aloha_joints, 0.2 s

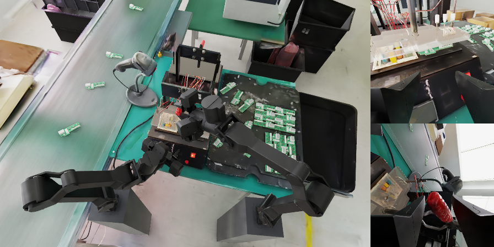R joints 51 84 70 -8 -3 -81, 289 58 283, 54 75 -38, 36 20 91, 38. L joints -60 64 14 26 -24 -10, 216 74 107, 77 -52 -38, -56 -83 0, 51. Camera -142 12 942, 50 2 -87, 8 -100 2
[-1.056, 1.122, 0.244, 0.446, -0.425, -0.183, 0.59, 0.891, 1.469, 1.217, -0.138, -0.052, -1.416, 0.44]

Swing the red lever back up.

[-1.056, 1.122, 0.244, 0.446, -0.425, -0.183, 0.59, 0.900, 1.457, 1.276, -0.208, -0.049, -1.242, 0.43]
